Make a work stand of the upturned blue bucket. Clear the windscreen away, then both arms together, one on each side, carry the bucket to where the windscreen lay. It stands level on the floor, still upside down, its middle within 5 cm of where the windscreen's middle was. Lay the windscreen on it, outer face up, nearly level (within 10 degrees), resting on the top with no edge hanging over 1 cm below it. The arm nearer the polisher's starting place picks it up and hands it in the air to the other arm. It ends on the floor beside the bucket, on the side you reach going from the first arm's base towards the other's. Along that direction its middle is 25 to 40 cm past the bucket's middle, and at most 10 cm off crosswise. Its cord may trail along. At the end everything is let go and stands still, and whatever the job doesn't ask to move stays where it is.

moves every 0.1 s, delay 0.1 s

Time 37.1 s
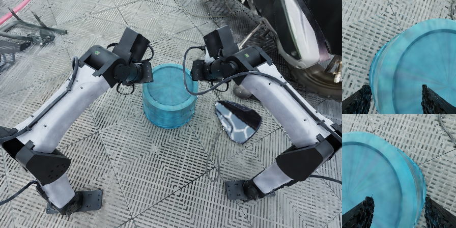C566 R534631349477584550597522507051 L484632346519584551597476502050

R500505500 L500502501
R500504500 L500502501
R500504500 L500503500
R500504500 L500505499
R500504500 L499506499
R500503500 L499505500
R500502500 L499505499
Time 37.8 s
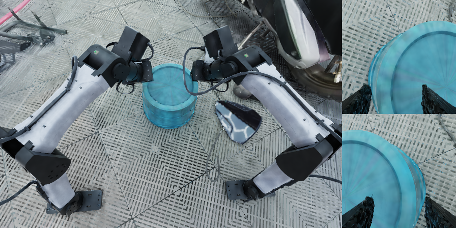C566 R534632349478584549597522506051 L484631346520584551597476502050

L500505499
L500505500
L500505500
L500505500
R506500497 L495504496
R512499494 L489502493
R528500485500502502500 L472498487500498501500
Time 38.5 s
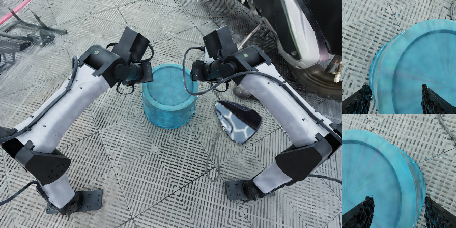C566 R534633349478584549597522506051 L483633346519585549597477503050

R541500476500502505500 L457486484503496499500
R552498469502504512500 L439470487507491497500
R553494469506505520500 L431459494510488496500
R551500468508506525500 L427461500511485496500
R547507469508506527500 L426470500508484498500
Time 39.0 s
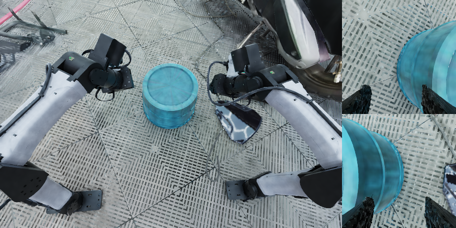C566 R558641334474586544594533491051 L459633341510587548596479518050

R543510470508505528500 L431479499506485499500
R542510471508504529500 L437481498506486500500
R542509470509503529500 L454483496505491500500
R541510469510502528500 L469482496505494500500
R540511467510501527500 L485483496505498500500
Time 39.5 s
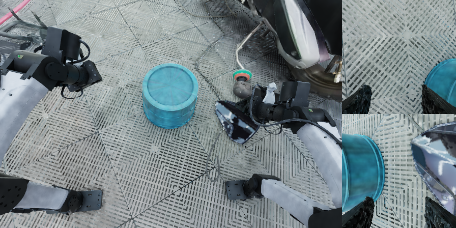C566 R584652319457574552572563471051 L435631342500586550590478537050

R539512465510500527500 L493485496505500501500
R538515461509499527500 L496485495505501501500
R535521457507498528500 L496485495505501501500
R529520456507498528500 L497485495505501500500
R526511460509499525500 L497485495505501500500
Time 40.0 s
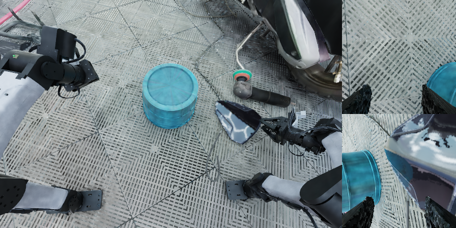C566 R609665303444555561541583462051 L434631342500586550590478537050

R519498473511498518500 L497486497504501500500
R511491481511497512500 L498491500503501500500
R497486490509496508500 L499498502
R490484494506497506500 L500500502
R488485497503498506500 L500500502
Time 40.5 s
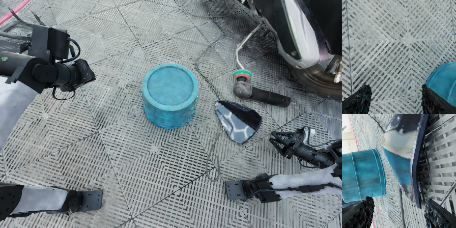C566 R617668296438543565530590470051 L433627341501585553591477535050

R490486498502499506500 L500500502
R491487498501500506500 L500500502
R491487498501500506500 L500500502
R492489499501501506500 L501500502
R494491499500501505500
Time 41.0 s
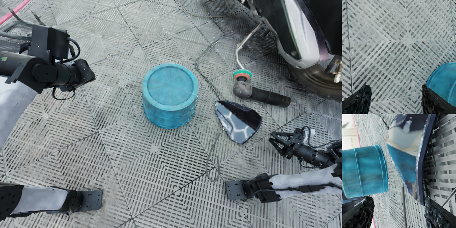C566 R616667296436540565529592472051 L433627341501584554591477535050

R496493499500501504500
R497496499
R498498500
hold
hold
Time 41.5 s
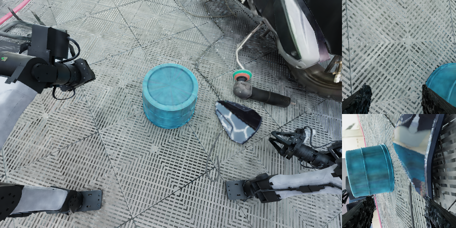C566 R615665296435538566525593472051 L433627341501584554591477535050

hold
R498505502
R497510504
R494521509500499499500
R493533513499498499500
R492543518
R493548520500498499500
